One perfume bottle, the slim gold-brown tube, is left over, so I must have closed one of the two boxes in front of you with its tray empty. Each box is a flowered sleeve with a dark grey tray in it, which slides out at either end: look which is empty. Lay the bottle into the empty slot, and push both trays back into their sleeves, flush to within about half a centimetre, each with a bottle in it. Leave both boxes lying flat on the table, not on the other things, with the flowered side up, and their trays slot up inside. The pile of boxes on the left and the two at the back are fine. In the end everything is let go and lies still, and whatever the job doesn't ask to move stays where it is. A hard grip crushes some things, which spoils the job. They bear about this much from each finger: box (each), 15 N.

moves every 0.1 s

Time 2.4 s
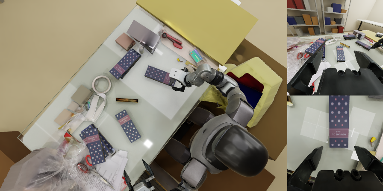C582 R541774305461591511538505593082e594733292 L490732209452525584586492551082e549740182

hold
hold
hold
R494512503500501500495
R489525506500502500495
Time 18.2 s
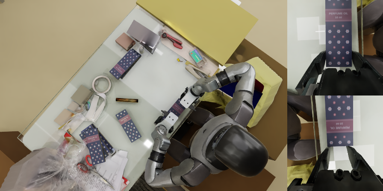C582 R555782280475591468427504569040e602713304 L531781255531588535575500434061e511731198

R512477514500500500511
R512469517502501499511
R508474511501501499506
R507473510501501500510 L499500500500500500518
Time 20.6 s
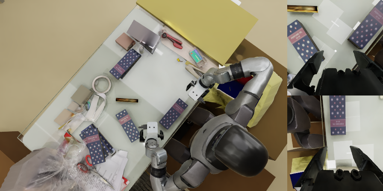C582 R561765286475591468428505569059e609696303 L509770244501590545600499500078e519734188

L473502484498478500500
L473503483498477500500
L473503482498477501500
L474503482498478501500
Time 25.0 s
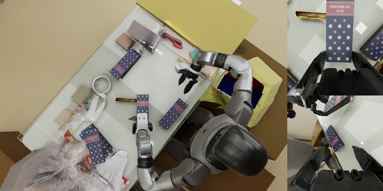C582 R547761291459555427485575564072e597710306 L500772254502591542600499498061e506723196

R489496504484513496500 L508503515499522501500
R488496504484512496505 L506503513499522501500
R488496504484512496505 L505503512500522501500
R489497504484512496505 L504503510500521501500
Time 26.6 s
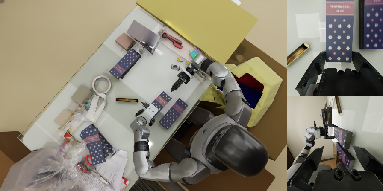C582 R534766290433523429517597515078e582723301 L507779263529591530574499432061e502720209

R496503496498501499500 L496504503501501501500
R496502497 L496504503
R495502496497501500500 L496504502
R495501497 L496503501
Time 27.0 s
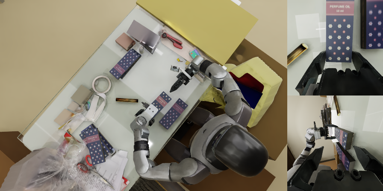C582 R534767289432522430519597513078e581724300 L507781263530591530573499431061e502721209

R497499499 L497501502
R498499500 L497500502
R498499499 L497500502
R498499498 L497500502
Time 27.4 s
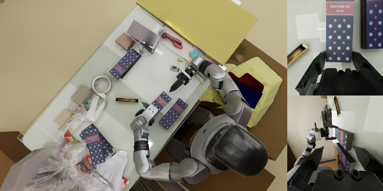C582 R533767289432521430518598512078e580724299 L507781263530591530573499431061e502721209

R498498498 L497500502
R499499498 L497499501
L497499501
L497499501
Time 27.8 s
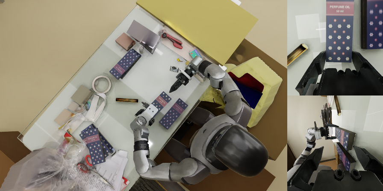C582 R533767288433522429518598512078e579724299 L507781264530591530573499431061e503721209

L498499501
L498499501
hold
hold
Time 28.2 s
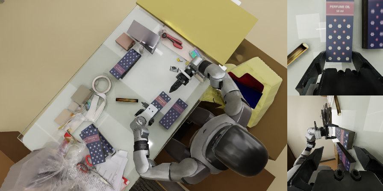C582 R533767288433522429518598513078e579724299 L507781264529591531573500432061e503721210

hold
R493501494
R486503487
R482503483
R482502482
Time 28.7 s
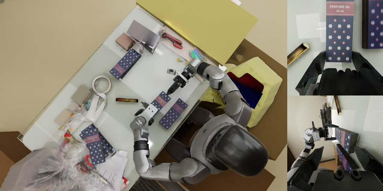C582 R529769285433523429519597513078e579725299 L507781264529591531573500432061e502721210

R489501489
R490499489
R490499489
R489498487
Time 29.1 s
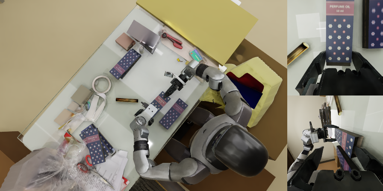C582 R526769282433523430519597514079e579726298 L506781264529591530573500432061e502721210

R492498491
R493498492
R492498492
R491498491
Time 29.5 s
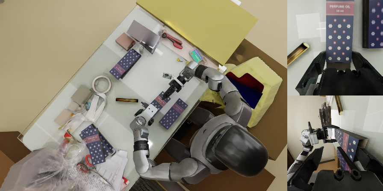C582 R524770280433523430519597514079e578727297 L506781264528591530573500432061e502721210

R492498491
R492498490
R493497492
R495497495
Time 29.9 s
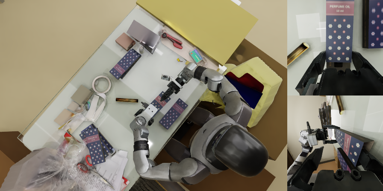C582 R522770278433523430519597514079e578727297 L506781264529591530573500432061e502721210

R497497496
R497497497
R497497497
R498497497
R498497498
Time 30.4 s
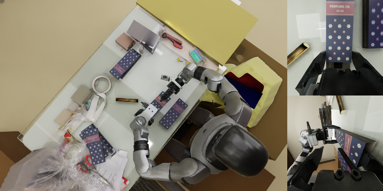C582 R522769277433523430519597513079e578728296 L506781264529591530573500432061e502721210

R498498498
hold
hold
hold
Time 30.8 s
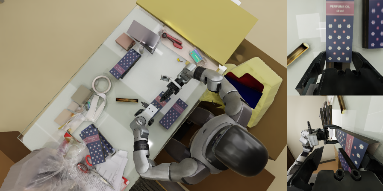C582 R522769277433522429518597513079e578727297 L506781264529591531573500432061e502721210

hold
R511499511
R521499522
R529502527
R527504525508496499500
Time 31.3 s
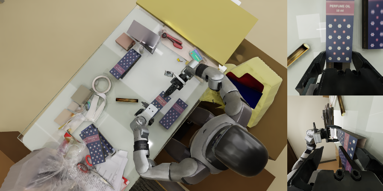C582 R527767283432519429516598511079e578726298 L507781264529591531573500431061e502721210

R524504520513492501500
R516503512517488503500
R511502506519486503500
R508502504520486504500
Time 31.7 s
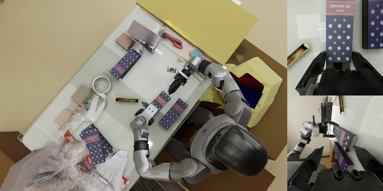C582 R532767287439528426508595530079e581723301 L507781264529591531573500431061e502721210

R506502504521486504500
R505503503520486504500
R505503503520486504500
R504503504521486505500
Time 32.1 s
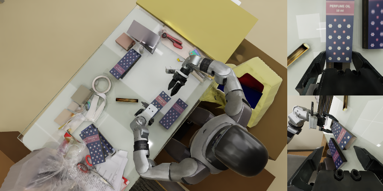C582 R534768287449541424496587549079e583720303 L507781264529591531573500431061e502721210

R503503504521487505500
R502504503521487505500
R502505503521487505500
R501505504521487506500
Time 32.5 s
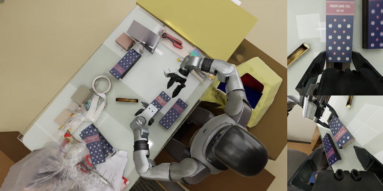C582 R534769287458554427481573565079e586718304 L507781264529591531573500432061e502721210

R500506504521487506500
R499506504521487506500 L500500499500500500514
R499507504521487506500 L500501499500500500513
R499508503521487506500 L500500500500500500508
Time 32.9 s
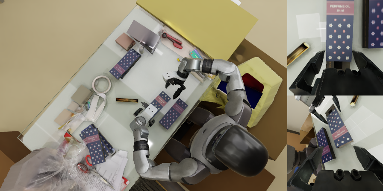C582 R534771287465566434465556575079e586716305 L506781264528591531573500432073e502721209

R498508504521487506500
R497508504521487506500 L494501493
R497508504522487506500 L487501486
R496509502522487507500 L480501481
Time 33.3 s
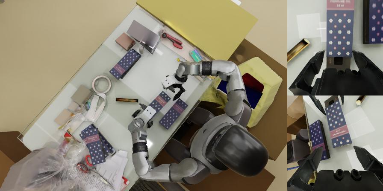C582 R534774287469577444449536578079e586716305 L503781261528591531573500432073e502720208

R495509502521487507500 L479501479
R491511499521487507500 L486500487
R488512496521487507500 L494500494
R485516492518489506495 L498501498
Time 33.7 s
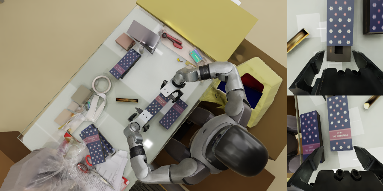C582 R531779284471585456434516574078e584717305 L500781257529590531573500432073e502719205

R482518490515491505495 L498501498
R487513495510495503494 L498501498499500500495
R495507506508500501494 L499501499499500500495
R499502509505501501494 L499501499500500500494
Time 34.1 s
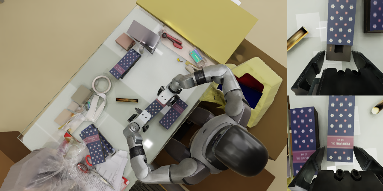C582 R528783281472588462430508571070e580719303 L499781257529591531573500432069e502719205

R498500507503501502494 L500500500500500500494
R498499506503500502494 L501500501500500500494
R497499506503500502494 L500500500500500500494
R498500505502500501494 L500500500500500500494
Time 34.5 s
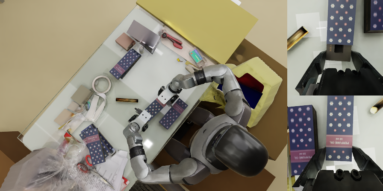C582 R527783282471589463429506571062e580719303 L499781257529591531573500432060e502719205

R499500503501501500494 L501499501500501500494
R499500502501501500494 L500499501500500500494
R499499502501501500495 L500500501500500500494
R499500502501500500495 L500500500500500500495
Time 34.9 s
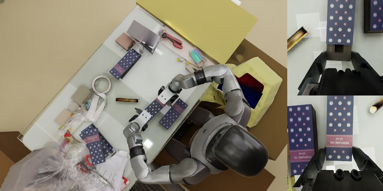C582 R527783282471589464430506571061e580719303 L499781257529591531573500432056e502719205

R499500501500500500507 L500500500500500500495
R508499510 L496499497500500500507
R517499519 L493499492
R516500516 L493500492
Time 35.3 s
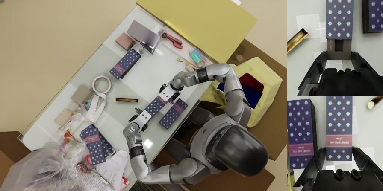C582 R530782286470589465430505571062e583718304 L499781256530590531572500431056e502719205

R515501513e515499501 L490500490
R515501512 L491501490
R516500516 L490501489
R511500511 L492502491
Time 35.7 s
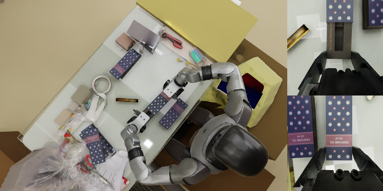C582 R534782291470589465430504571062e587717305 L497781255530590531572500431056e502718204

R510501509 L493502491
R510501508 L494502492
R511501509 L494501492
R509501506 L495501494
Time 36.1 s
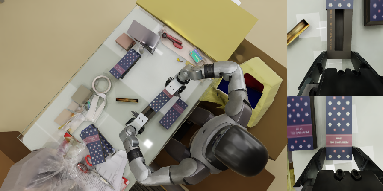C582 R537782294470589465430504571061e589716305 L495781253529591531573500431056e502718203

R508500503 L496501494
R507500503 L497501495
R507500503 L497501495
R506501502 L497501495
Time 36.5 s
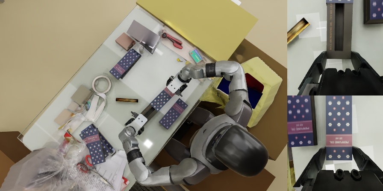C582 R538782295470589465430504571061e591715305 L495781252529591531572500431056e502718203

R507501503 L496501495
R505501501 L497501496
R504501500 L498502496
R503501499 L498501497
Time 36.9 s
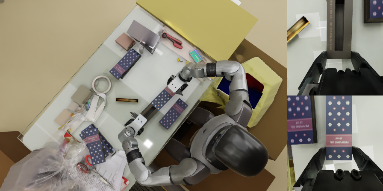C582 R539782296470589465430504571061e591715305 L494781252529591531573500431056e502718203

R503501499 L498501497
R503501499 L499501498
R503501499
R502500499
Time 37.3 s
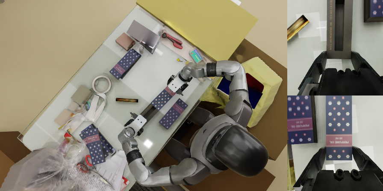C582 R539782296470589465430504571061e591715305 L494781251529591531573500431056e502718202

R502500499
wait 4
L498500498
L496500496
L496500497
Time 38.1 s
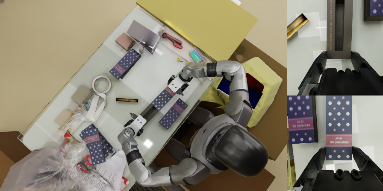C582 R540782296470589465430505571061e592715305 L493781250529591530573499432056e502718202

L498500498
R500500500500500500515 L499500500501500500518
R500500500500500500515 L499500500501500500518
R500500500500500500509 L500499501501501500511
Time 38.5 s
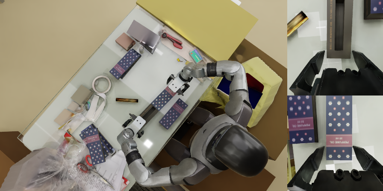C582 R540782296471589465430505571075e592715305 L493781250529591530573499432073e502718202

hold
hold
hold
hold
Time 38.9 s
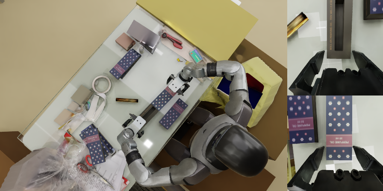C582 R540782296471589465430505571075e592715305 L493781250529591531573500431073e502718202

R497485499500503501500 L490496492500500500495
R494471499500506502500 L481491483500500501495
R491462498499508503500 L476489478
R477473491498512506495 L480489481500501500494
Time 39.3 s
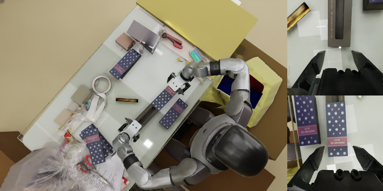C582 R538774296467588467435504576074e593711306 L487779244528591530573500431068e501716200

R466486488497516507495 L483490484500501500495
R471494489497513505500 L488492490500500500494
R471497493498514505494 L488492491500500501494
R466499492499516506495 L488491490500500500494
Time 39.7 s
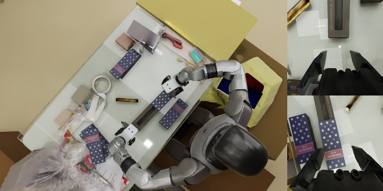C582 R528772291456585470448503585068e589715305 L483776240529591529572499430059e501715200

R469499491498513505500 L489492492500500500494
R471500494499515504494 L494495496501499500494
R466499494499517505495 L498497500501499500494
R471499493498514505500 L499498502501500500494
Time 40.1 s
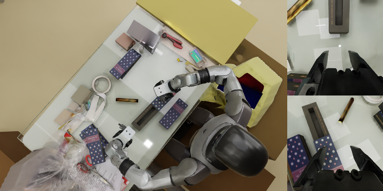C582 R516773287447581477464503593062e582721302 L481775238528592528572500430051e501714200

R471500495498515505494 L500499501501500499494
R466500495499517506495 L500499501500500500494
R471500491498513505495 L501499502500500500494
R473500495499514504494e482516480 L501500501500500500494
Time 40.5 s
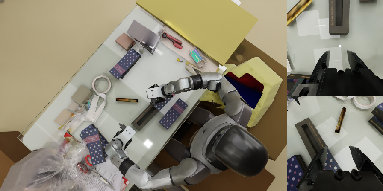C582 R506774284439578485480503598055e575727296 L481775238528591529572500430042e501714200

R473500497500514504494e482514479 L499500500500500500494
R472500496500514504500 L499500499500500500494
R483499502501509503500 L500500499500500500494
R484498499501507503495 L501501500500500500494
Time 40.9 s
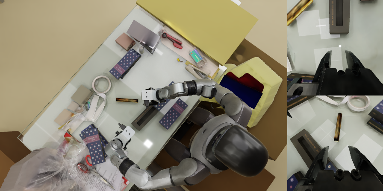C582 R499775282435576492494505600050e570731290 L481775238528591529572500430034e501714200

R483497497501506504495 L501501500500500500495
R483497496501506504500
R485496496501505504500
R487496497501504503500
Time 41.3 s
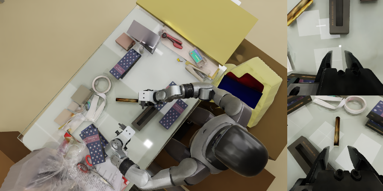C582 R495775281433574497501505600047e568732287 L481775238528591529572500430030e501714200

R488496497501503503500
R489496496500502503500
R490496496501502503500
R490496496501502503500
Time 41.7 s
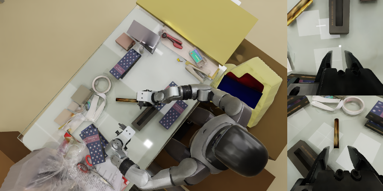C582 R492775281432574500506505600047e566732285 L481775238528591529572500430030e501714200

R489495495501502503500
R491495496
R493495496
R495495496
